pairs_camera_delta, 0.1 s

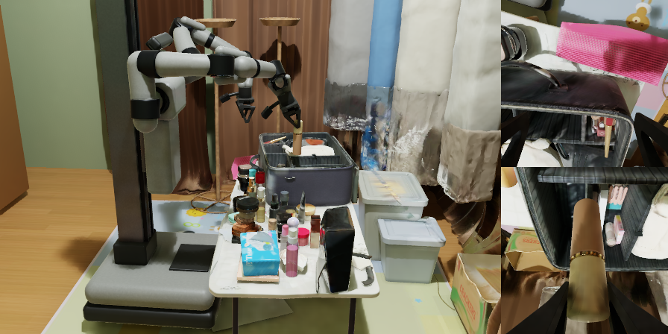R 177 -163 1971, 40 85 35, -6 -35 93, 32. L -22 -213 2238, 1 94 34, -16 -33 93, 90. Camera 829, 0 -94 -34

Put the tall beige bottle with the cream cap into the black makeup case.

R: position x=-28 y=-18 z=+52 rotation rx=-0.4 ry=-0.3 rz=-0.3 grip=-6 | L: position x=+0 y=+0 z=+0 rotation rx=+0.0 ry=+0.1 rz=-0.1
